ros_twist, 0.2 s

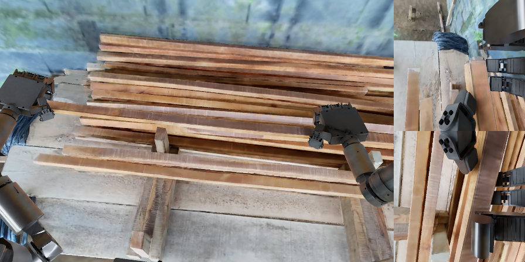R 545 -278 244, -2 6 -100, -92 39 4, 27, tips -59 -76 126, -68 -112 134, -42 -127 131, -6 -90 63. L 534 596 284, 3 2 -100, 90 43 4, 28, tips -56 90 119, -61 128 121, -34 143 124, -11 105 32. Camera 48 53 1041, 51 6 -86, 12 -99 0

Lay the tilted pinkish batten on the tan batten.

right_twist: {linear: {x: -0.053, y: 0.018, z: 0.002}, angular: {x: 0.00, y: 0.00, z: 0.00}}
right_gripper: {position: 0.000}
right_thumb: {thumb_x: 0.000, thumb_y: 0.000, thumb_z: 0.000}
right_index: {index_x: 0.000, index_y: 0.000, index_z: 0.000}
right_middle: {middle_x: 0.000, middle_y: 0.000, middle_z: 0.000}
right_ring: {ring_x: 0.000, ring_y: 0.000, ring_z: 0.000}
left_twist: {linear: {x: -0.056, y: 0.020, z: -0.003}, angular: {x: 0.00, y: 0.05, z: 0.00}}
left_gripper: {position: 0.000}
left_thumb: {thumb_x: 0.000, thumb_y: 0.000, thumb_z: 0.000}
left_index: {index_x: 0.000, index_y: 0.000, index_z: 0.000}
left_middle: {middle_x: 0.000, middle_y: 0.000, middle_z: 0.000}
left_ring: {ring_x: 0.000, ring_y: 0.000, ring_z: 0.000}
